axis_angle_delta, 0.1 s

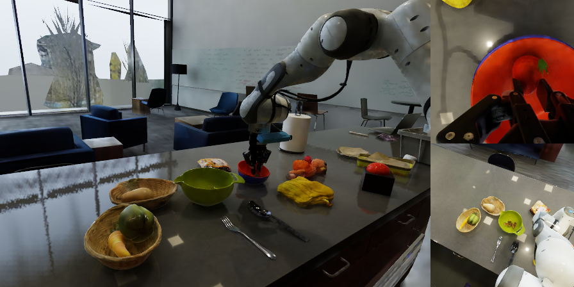R 646 -156 52, -4 0 -100, 16 99 0, 24. Camera -24 608 446, 75 -60 -27, -61 -79 5

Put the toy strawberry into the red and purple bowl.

position: 1.8 0.0 -1.0; rotation: -0.02 -1.00 0.06 1.8; gripper: 4.8
